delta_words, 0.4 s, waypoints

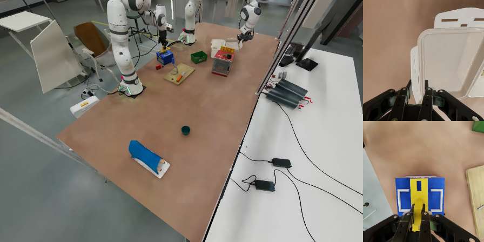R -190 744 1474, -1 100 -1, 66 0 -75, 17. L 626 754 1575, -2 92 40, -99 -7 11, 28. Camera 891, -1 81 58, 100 2 0

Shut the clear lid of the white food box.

R down 19 away 2 tipaway 0 close 16 L right 0 tipaway 0 close 28
